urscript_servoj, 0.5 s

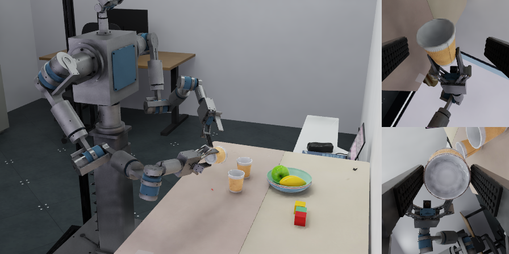R joints 132 -80 -56 -49 62 106 18, 558 -214 198, 26 94 -23, -42 -10 -90, 55. L joints -101 -105 133 -106 -12 60 -95, 540 -103 231, 48 -78 -40, 47 -15 87, 85. Camera 1023 -1745 906, -32 88 -34, 94 34 0
servoj([2.2967, -1.3906, -0.9818, -0.8611, 1.0734, 1.8550, 0.3173]) # right
rq_move(105) # right
servoj([-1.7637, -1.8368, 2.3287, -1.8565, -0.2074, 1.0459, -1.6574]) # left
rq_move(23) # left

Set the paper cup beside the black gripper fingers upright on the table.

servoj([2.1926, -1.5018, -0.8760, -0.8783, 1.1543, 1.7569, 0.3627]) # right
rq_move(112) # right
servoj([-1.8084, -1.7868, 2.3844, -1.8197, -0.2040, 0.9956, -1.7394]) # left
rq_move(19) # left
